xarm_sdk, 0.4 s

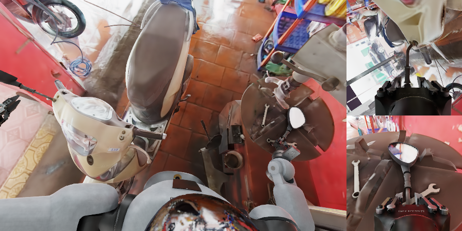R 383 -556 18, 63 -47 -61, -59 -81 1, 28. L 321 683 360, 93 -18 -33, -19 53 -83, 37. Camera 95 34 962, 36 4 -93, 12 -99 0
right.set_servo_cartesian([383.0, -556.1, 18.3, 178.9, -52.1, -35.4])
right.set_gripper_position(234)
left.set_servo_cartesian([320.8, 682.6, 360.4, -111.7, 26.9, -111.4])
left.set_gripper_position(309)

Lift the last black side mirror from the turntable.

right.set_servo_cartesian([388.8, -558.5, 12.6, 178.9, -52.1, -35.3])
right.set_gripper_position(209)
left.set_servo_cartesian([320.9, 683.5, 362.8, -111.3, 27.0, -111.0])
left.set_gripper_position(318)
